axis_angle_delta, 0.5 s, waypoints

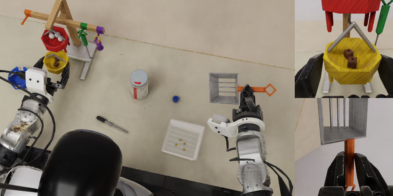R 334 -274 221, 96 10 -27, 18 50 85, 12. L 333 228 124, 99 -2 -12, -2 -100 -1, 64. Camera -22 -115 992, 34 8 -94, 24 -97 0

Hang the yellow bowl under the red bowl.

right gripper: 0.0
left position: 1.1 0.1 0.2; rotation: 0.32 -0.53 0.79 0.3; gripper: 2.3
